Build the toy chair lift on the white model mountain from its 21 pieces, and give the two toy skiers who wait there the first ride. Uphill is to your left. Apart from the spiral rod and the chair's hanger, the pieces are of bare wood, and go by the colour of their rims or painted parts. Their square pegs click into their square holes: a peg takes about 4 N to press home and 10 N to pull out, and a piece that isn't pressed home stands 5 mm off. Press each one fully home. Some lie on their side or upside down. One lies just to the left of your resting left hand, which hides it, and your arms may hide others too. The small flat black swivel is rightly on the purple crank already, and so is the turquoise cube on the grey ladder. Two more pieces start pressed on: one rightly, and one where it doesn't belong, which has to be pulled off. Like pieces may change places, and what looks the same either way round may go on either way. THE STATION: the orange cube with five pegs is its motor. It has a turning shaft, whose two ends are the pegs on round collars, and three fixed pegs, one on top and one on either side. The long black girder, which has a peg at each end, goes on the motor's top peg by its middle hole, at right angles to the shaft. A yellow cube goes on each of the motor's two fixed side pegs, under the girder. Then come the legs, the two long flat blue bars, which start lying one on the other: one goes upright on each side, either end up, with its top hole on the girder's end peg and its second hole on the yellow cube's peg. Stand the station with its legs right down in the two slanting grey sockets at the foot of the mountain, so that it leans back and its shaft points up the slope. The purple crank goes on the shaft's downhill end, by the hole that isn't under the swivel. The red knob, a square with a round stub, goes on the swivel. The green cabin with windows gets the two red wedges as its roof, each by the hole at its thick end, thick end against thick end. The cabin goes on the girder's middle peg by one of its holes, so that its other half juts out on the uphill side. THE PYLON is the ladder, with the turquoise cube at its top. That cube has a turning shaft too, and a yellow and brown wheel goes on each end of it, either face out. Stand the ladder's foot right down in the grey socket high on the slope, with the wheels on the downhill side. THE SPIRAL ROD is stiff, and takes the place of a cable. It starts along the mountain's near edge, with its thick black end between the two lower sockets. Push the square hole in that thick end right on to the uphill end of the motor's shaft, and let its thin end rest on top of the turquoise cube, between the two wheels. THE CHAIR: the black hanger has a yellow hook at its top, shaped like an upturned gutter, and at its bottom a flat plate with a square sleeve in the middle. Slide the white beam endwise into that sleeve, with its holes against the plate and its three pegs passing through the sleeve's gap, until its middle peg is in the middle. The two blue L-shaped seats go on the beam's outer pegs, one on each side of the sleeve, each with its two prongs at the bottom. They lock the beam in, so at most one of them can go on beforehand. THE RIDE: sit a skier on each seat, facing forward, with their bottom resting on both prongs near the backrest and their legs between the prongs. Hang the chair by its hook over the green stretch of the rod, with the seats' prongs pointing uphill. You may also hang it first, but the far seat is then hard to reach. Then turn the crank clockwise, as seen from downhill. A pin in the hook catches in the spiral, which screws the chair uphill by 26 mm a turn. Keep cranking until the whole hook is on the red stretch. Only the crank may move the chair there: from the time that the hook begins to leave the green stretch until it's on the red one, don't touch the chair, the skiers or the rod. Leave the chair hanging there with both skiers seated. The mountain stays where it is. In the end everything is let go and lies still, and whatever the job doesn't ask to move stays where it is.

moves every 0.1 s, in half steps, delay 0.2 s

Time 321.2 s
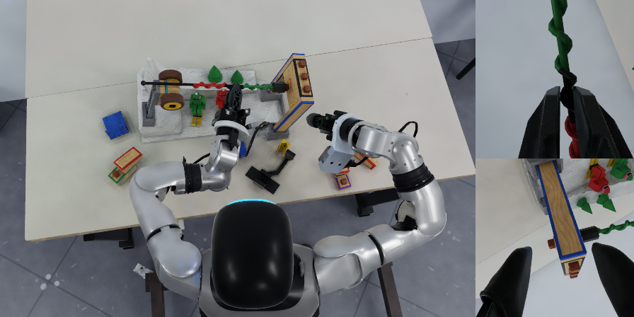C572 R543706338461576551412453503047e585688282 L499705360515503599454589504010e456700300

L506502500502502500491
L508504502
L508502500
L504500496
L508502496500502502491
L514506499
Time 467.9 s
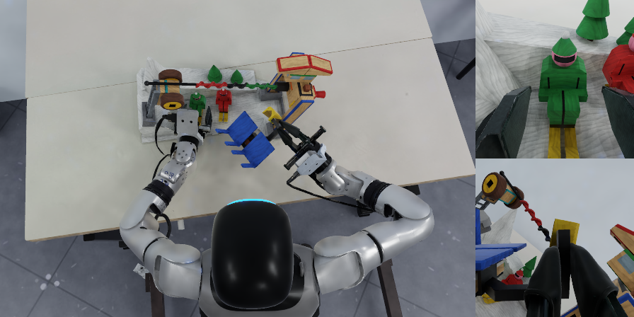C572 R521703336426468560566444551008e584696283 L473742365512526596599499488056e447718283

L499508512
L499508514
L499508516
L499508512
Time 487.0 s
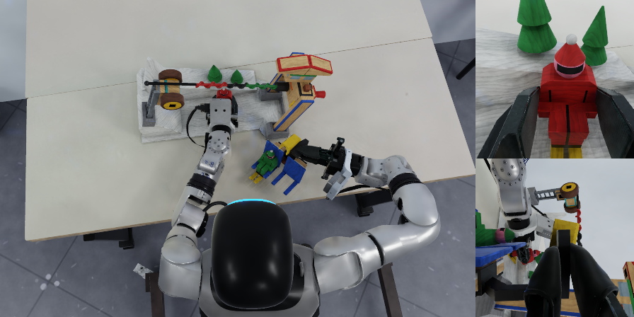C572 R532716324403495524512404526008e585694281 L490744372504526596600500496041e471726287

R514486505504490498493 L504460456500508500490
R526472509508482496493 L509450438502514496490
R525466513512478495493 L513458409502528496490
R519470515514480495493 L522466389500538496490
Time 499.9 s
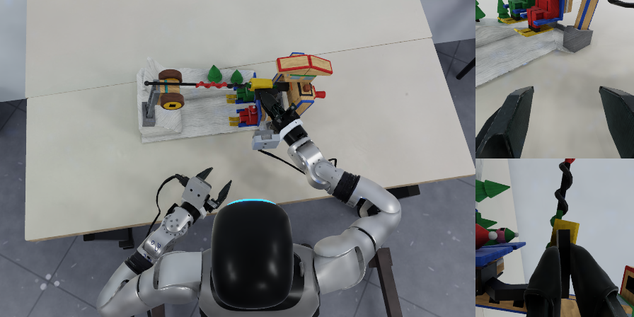C572 R513709357442495581511401502008e574709290 L490735316556527578582497442052e438718245

R498504498
R500504498
hold
hold
hold
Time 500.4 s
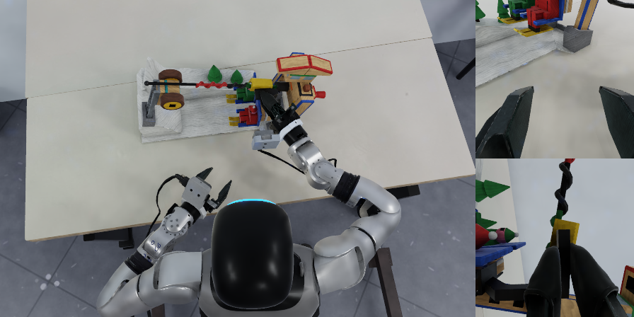C572 R513709357442495581511401501008e573709290 L490735316556527578582497442052e438718245

hold
hold
hold
hold
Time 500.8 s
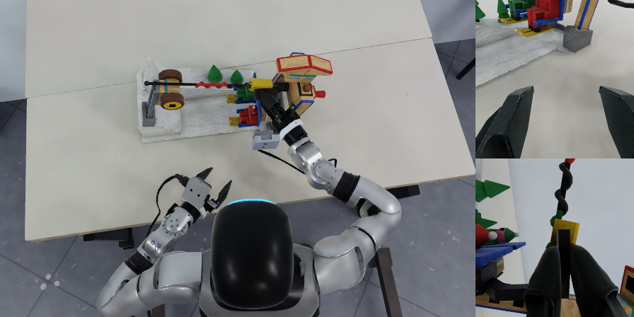C572 R513709357442495581510401502008e574709290 L490735316556527578582497442052e438718245

hold
hold
R500502500500498500514
hold
hold
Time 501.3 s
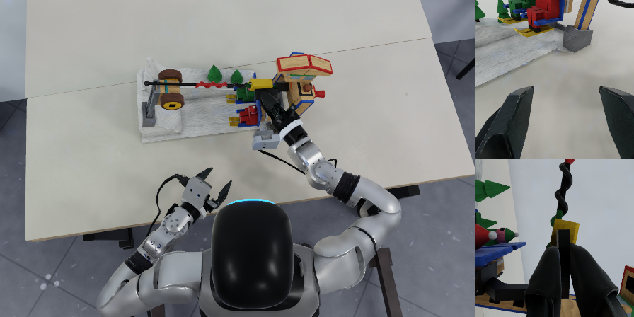C572 R513709356441495581510401502008e574709290 L490735316556527578582497442052e438718245

R506494506502504502490
R504492504502502502489
R502492504502502502494
R500494502
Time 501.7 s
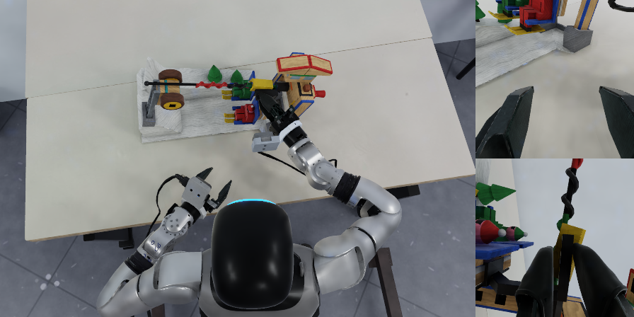C572 R512711356441497580510401503010e574709290 L490735316556527578582497442052e438718245

R500494502
R500494502
R500496502
hold
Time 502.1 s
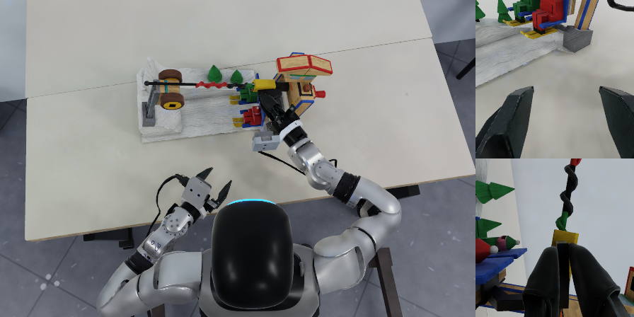C572 R512711356441496581510401503010e574709290 L490735316556527578582497442052e438718245

R500498500502500500512
R498498500502500500512
R498500500500500500507
hold
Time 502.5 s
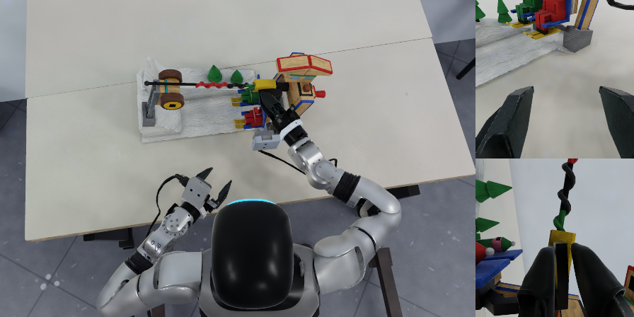C572 R513710357441495581511401502017e574709290 L490735316556527578582497442052e438718245

hold
hold
hold
hold
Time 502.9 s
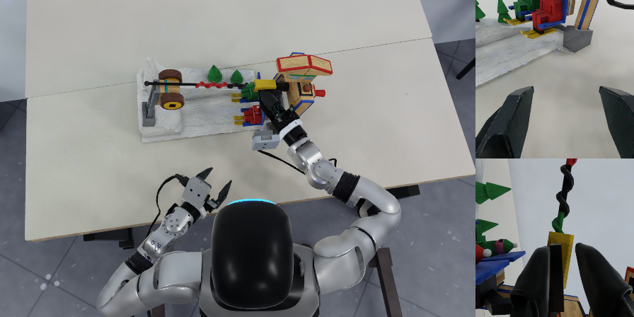C572 R512710357441495581511401502021e574709289 L490735316556527578582497442052e438718245

R513500483
R526500467502502498500
R539502448502502500511
R545500438502502502511
R564514435498504506506
R576524436491506510500
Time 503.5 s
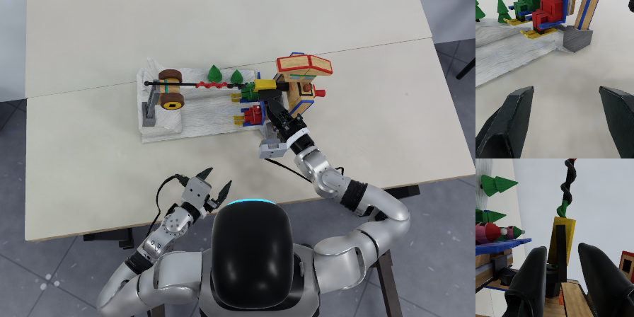C572 R518712351442497582510401503028e578707284 L490735316556527578582497442052e438718245

R592542459485508515500
R601548481483510517500
R601550521483512519500
R598550549481512517500 Le492492506
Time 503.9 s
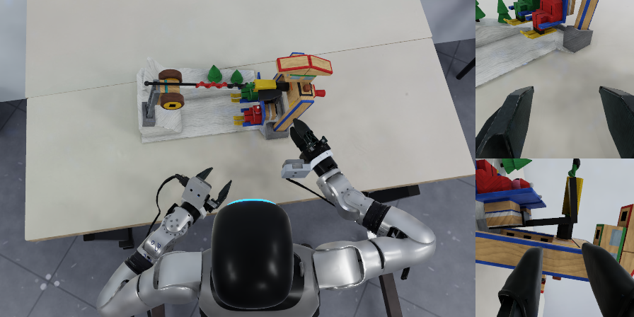C572 R533718342447500585513401509031e586702273 L490735316556527578582497442052e438718245

R583546567483512515500 Le492492508
R574544572485510511500
R558540567488508507500
R549538561486506505500
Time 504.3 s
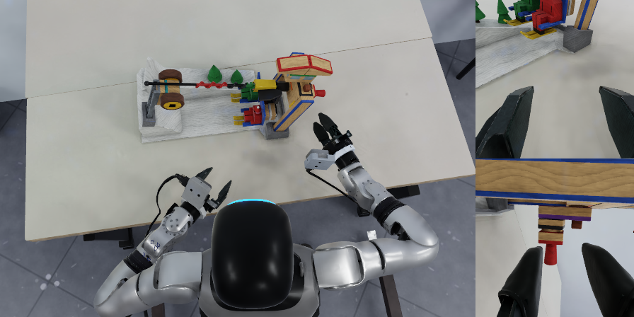C572 R548725350453503588523404515031e586702273 L490735316557527578581497442052e437717246

R532528534490504501500
R521518511492504502500
R512512497
R506506496
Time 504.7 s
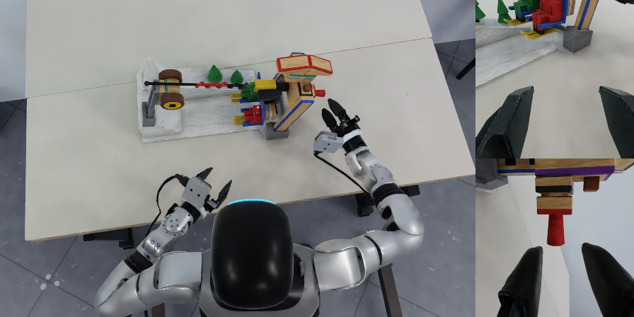C572 R554730360455506589526405519031e583706279 L490735316556526578582497442052e437717246

R506506498
R506506498
R506504498
R504504498
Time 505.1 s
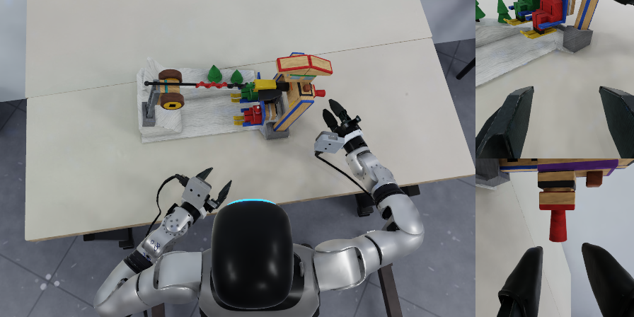C572 R554730360455506589527406520031e583706279 L490735316556527578582497442052e437717246

hold
hold
hold
R495500516
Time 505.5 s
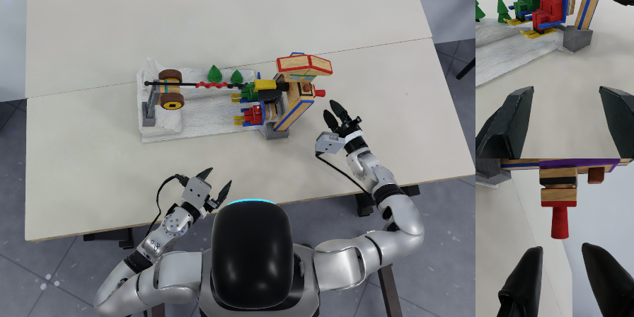C572 R555731359456507589527406521031e582706279 L490735316556527578582497442052e437717246

R490500530
R488500529
R489502525500498500500
R489502521
R487502521
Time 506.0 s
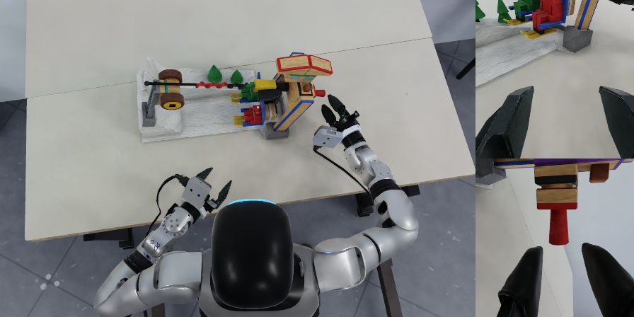C572 R554731363456507590528406521031e580707282 L490735316556527578582497442052e437717246

R489502517
R489500513
R489498513
R487498513
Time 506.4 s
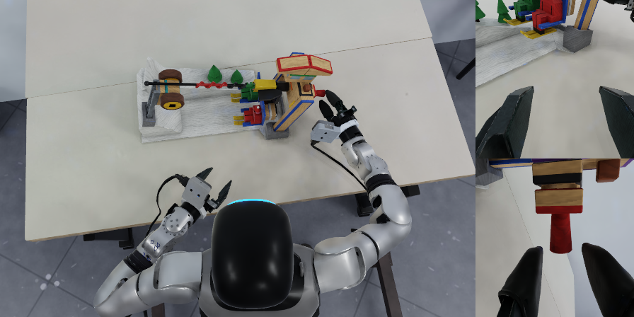C572 R553731367456507590529407521031e578708285 L490735316556527578582497442052e437717246

R485500515
R487500513
R492500508
R494498504
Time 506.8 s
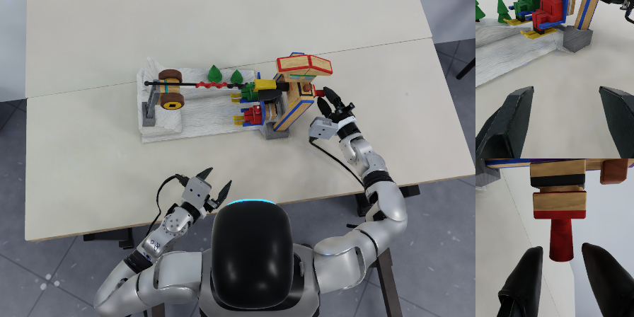C572 R552731369456507590529407521031e576709287 L490735316556527578582497442052e437717246

R492496502502498498476
R492496502502498500476
R492496502502498500487
R492496502502498500491
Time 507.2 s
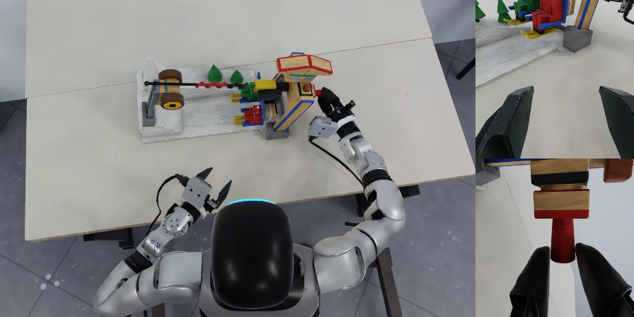C572 R552732369456507590528406521019e576709287 L490735316556527578582497442052e437717246

R492496502502498500491
R494498500502498500491
R496498500
R496498500
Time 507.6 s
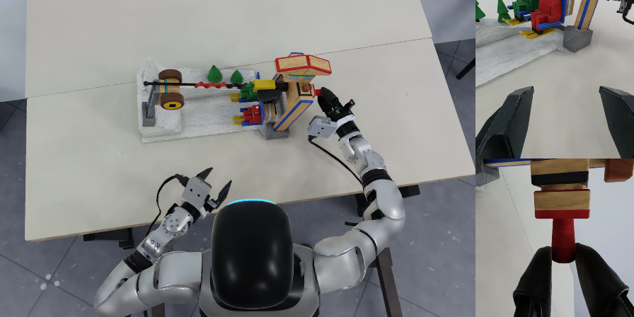C572 R551731370456507590528406521018e575709287 L490735316556527578582497442052e437717246

hold
hold
hold
R501498486
R503496474
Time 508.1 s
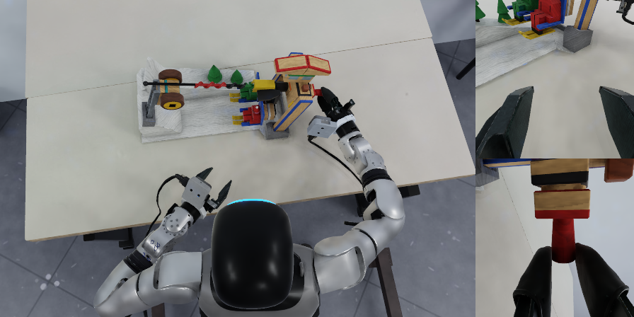C572 R551731370456506590528406520018e576709287 L490735316556527578582497442052e437717246

R508488464
R510482464
R512470467
R516462471
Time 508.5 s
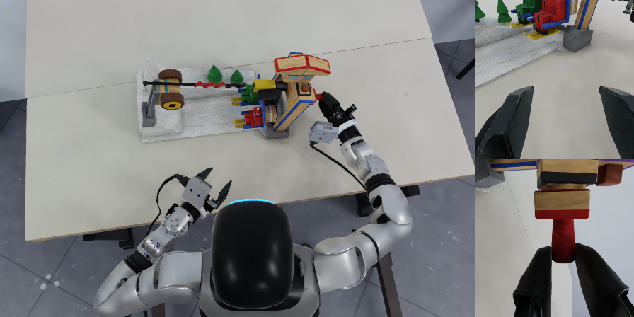C572 R552730365455507589526406520018e579708284 L490735316556527578582497442052e437717246

R517454485
R516450497
R515450511
R519448521
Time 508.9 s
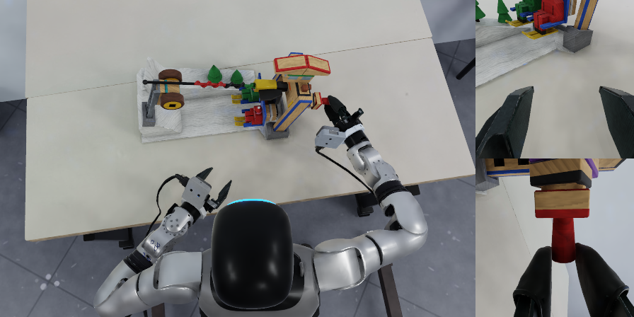C572 R554724361454508588526406522018e584703280 L490735316556527578582497442052e437717246

R516452535504504502490
R514456543504504502490
R509472549
R507488548
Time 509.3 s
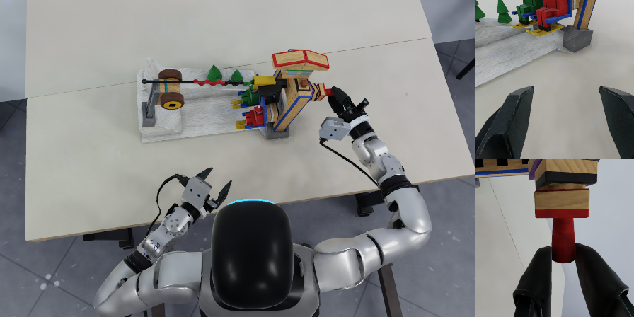C572 R555718365454507589526406521018e583701281 L490735316556527578582497442052e437717246

R502510546
R498524542
R496532536
R494534530
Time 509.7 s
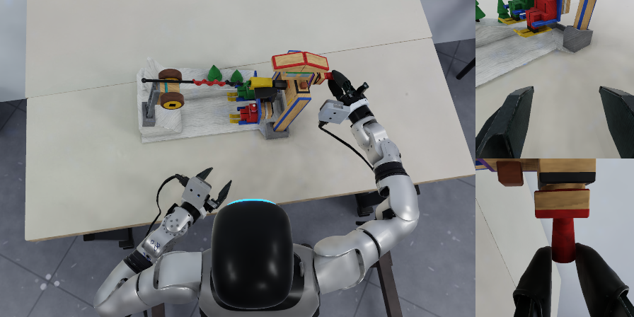C572 R554716373455506589528406520018e579702288 L490735316556527578582497442052e437717246

R495538518
R493542510
R494542496
R495546486
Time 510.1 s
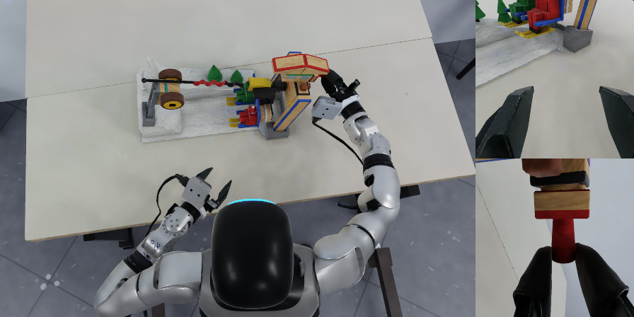C572 R552723378455506589528406521018e572706294 L490735316556527578582497442052e437717246

R496540472
R494538464
R498524458
R502512456
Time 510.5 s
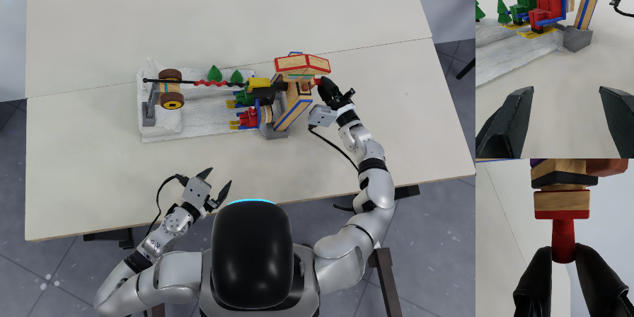C572 R551729375455506589528406520018e571708292 L490735316556527578582497442052e437717246

R504500454
R506492454
R510480460
R512472465
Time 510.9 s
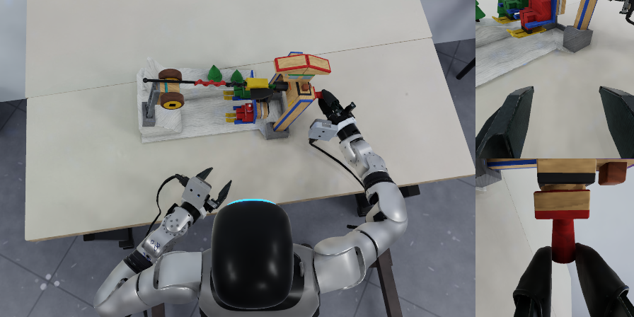C572 R552731367455506589527406519018e577709285 L490735316556527578582497442052e437717246

R513464475
R515456485
R516452501
R517450511e508486494
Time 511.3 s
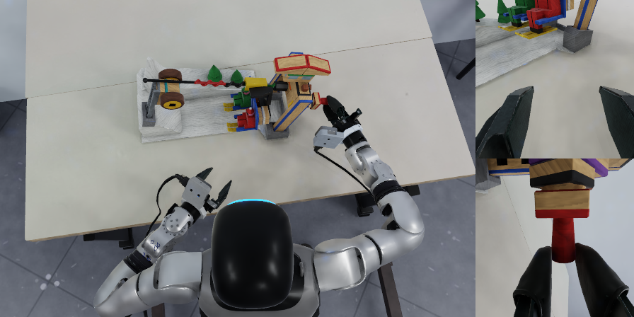C572 R554726361455507589526406520018e583705280 L490735316556527578582497442052e437717246

R517452523e500494506
R518446535504504504490
R514462543502504502490
R509474549
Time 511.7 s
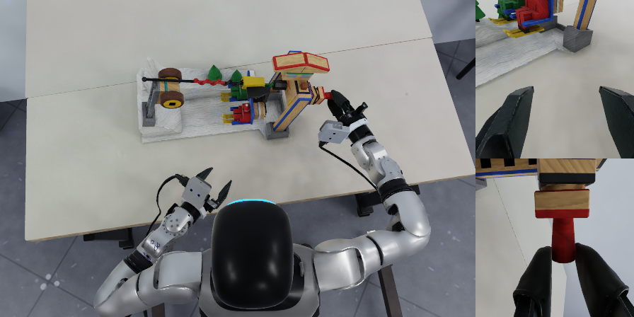C572 R555720363454508589526406522018e584702280 L490735316556527578582497442052e437717246

R503496548
R502508546
R500520540
R496528536
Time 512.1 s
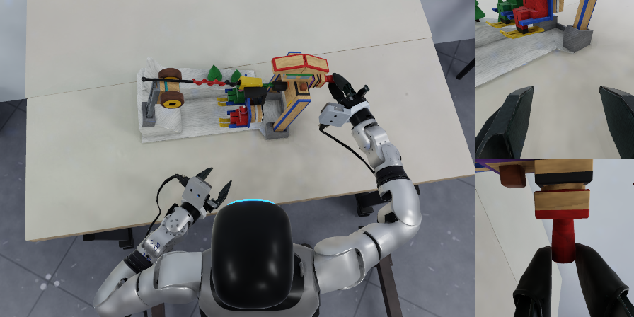C572 R555716371455507589527406521018e580703286 L490735316556527578582497442052e437717246

R495536526
R495542520
R494544506
R494546498
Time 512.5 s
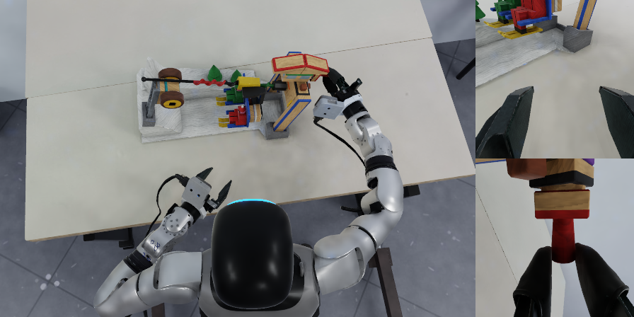C572 R552721377455507589527406521018e573706292 L490735316556527578582497442052e437717246

R495542484
R495544476
R497532478
R499516480
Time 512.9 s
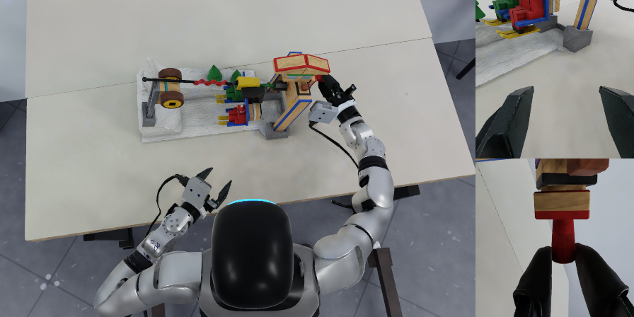C572 R551729376455506589528406520018e570708293 L490735316556527578582497442052e437717246

R499514480
R499512478
R499510482
R501508482
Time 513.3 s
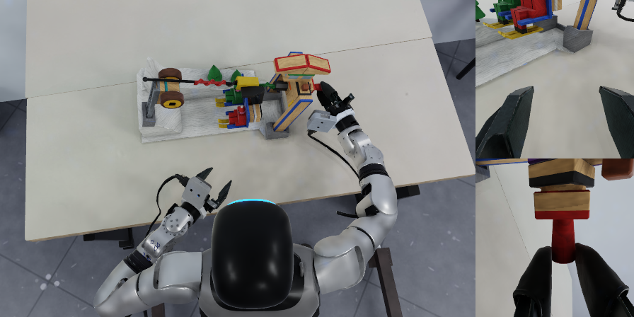C572 R551731373455506589527406520018e573710290 L490735316556527578582497442052e437717246

R501506482
R501504482
R501502490
R500500498
